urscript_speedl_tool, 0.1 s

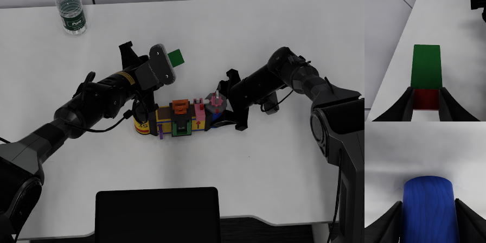R 78 1114 578, -61 79 -6, 10 0 -99, 49. L -56 972 610, 40 60 69, 38 58 -72, 23. Camera 1144, 0 89 45, 100 0 0

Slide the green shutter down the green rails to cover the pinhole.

speedl(in_tool([0.000, 0.000, 0.000, 0.00, 0.00, 0.00]), a=5) # right
rq_move(160) # right
speedl(in_tool([0.019, 0.012, -0.003, -0.02, 0.03, 0.13]), a=5) # left
rq_move(225) # left
